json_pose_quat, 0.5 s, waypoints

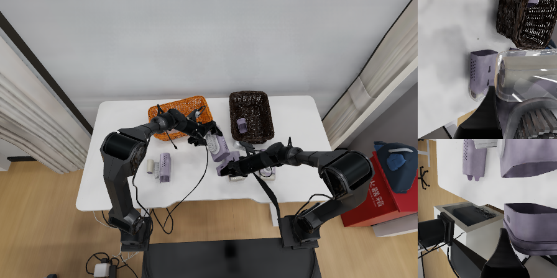R 184 -38 170, -1 71 -70, 14 -69 -70, 43. L 335 14 184, 7 -70 -71, 18 -70 70, 71. Camera -148 47 1014, 50 -2 -87, -1 -100 1
{"right": {"position": [0.184, -0.038, 0.170], "rotation": [0.384, -0.920, -0.069, -0.021], "gripper": 0.043}, "left": {"position": [0.335, 0.014, 0.184], "rotation": [0.378, 0.921, 0.097, -0.003], "gripper": 0.071}}

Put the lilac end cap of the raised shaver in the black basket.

{"right": {"position": [0.179, -0.072, 0.196], "rotation": [0.379, -0.922, -0.074, -0.025], "gripper": 0.000}, "left": {"position": [0.334, 0.014, 0.184], "rotation": [0.378, 0.921, 0.096, -0.005], "gripper": 0.030}}
